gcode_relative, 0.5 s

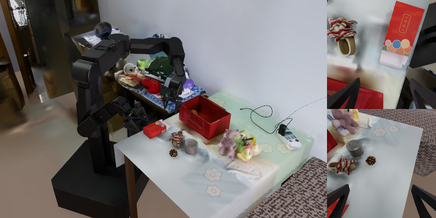R 342 -240 204, 81 -10 -58, -12 -99 0, 99. L 413 40 138, -11 -31 -94, -96 27 2, 77. Camera 903 -1472 1230, -28 78 -56, 94 33 0

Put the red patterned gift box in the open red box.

T1 G91 G1 X0.0 Y0.0 Z0.0 A0.0 B0.0 C0.0 S99.2
T2 G91 G1 X-45.2 Y-51.7 Z-31.7 A-4.5 B-0.2 C-12.3 S78.1
